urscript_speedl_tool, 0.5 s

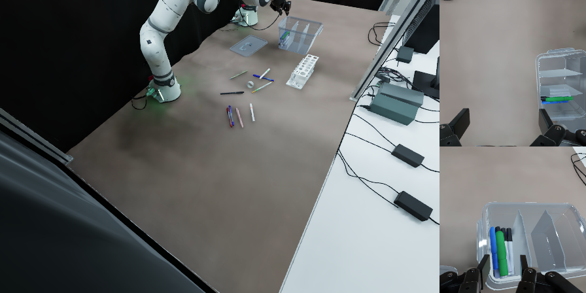R 389 621 1451, 52 78 35, 74 -21 -64, 42. L 670 384 1560, 3 100 6, -61 7 -79, 88. Camera 862, -5 83 55, 100 6 0

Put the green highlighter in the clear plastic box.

speedl(in_tool([-0.062, -0.024, -0.095, -0.01, 0.01, 0.00]), a=5) # right
rq_move(133) # right
speedl(in_tool([0.000, 0.000, 0.000, 0.00, 0.00, 0.00]), a=5) # left
rq_move(0) # left
